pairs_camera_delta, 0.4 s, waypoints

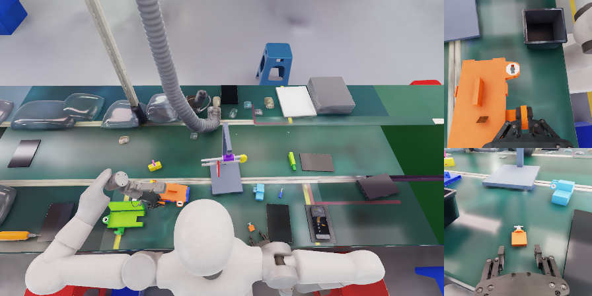R 171 441 1175, -39 -60 70, 92 -32 23, 46. L -280 256 1084, 53 49 69, -2 82 -57, 8. Camera 1244, 2 -55 -84

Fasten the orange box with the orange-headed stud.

R: position x=-12 y=-20 z=+21 rotation rx=+0.6 ry=+0.0 rz=+0.7 grip=+1 | L: position x=+0 y=+0 z=+0 rotation rx=+0.2 ry=+0.1 rz=+0.1 grip=-8
